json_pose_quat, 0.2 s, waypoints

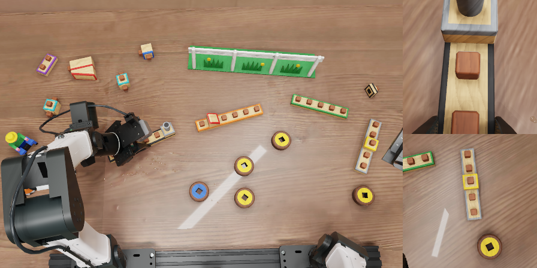R 190 -366 286, 45 -27 -85, -52 -85 0, 75. L 314 190 16, 29 -64 -71, -92 -40 -1, 31. Camera 20 38 903, 33 -1 -94, -2 -100 0
{"right": {"position": [0.190, -0.366, 0.286], "rotation": [0.072, 0.926, -0.262, 0.262], "gripper": 0.075}, "left": {"position": [0.314, 0.190, 0.016], "rotation": [0.205, 0.775, -0.506, 0.319], "gripper": 0.031}}

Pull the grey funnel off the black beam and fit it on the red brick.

{"right": {"position": [0.212, -0.344, 0.276], "rotation": [0.027, 0.928, -0.273, 0.253], "gripper": 0.057}, "left": {"rotation": [0.206, 0.775, -0.505, 0.319], "gripper": 0.000}}
